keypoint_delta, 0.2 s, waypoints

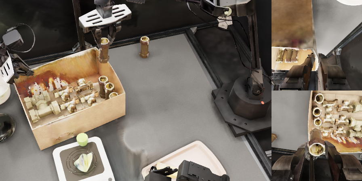R -92 784 826, -12 99 3, -85 -9 -52, 30. L -339 900 816, 60 73 33, -47 0 88, 6. Camera 1022, 0 77 63, 100 0 0

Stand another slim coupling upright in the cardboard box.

R440569518515496487565508521 L499505499501502493495502503
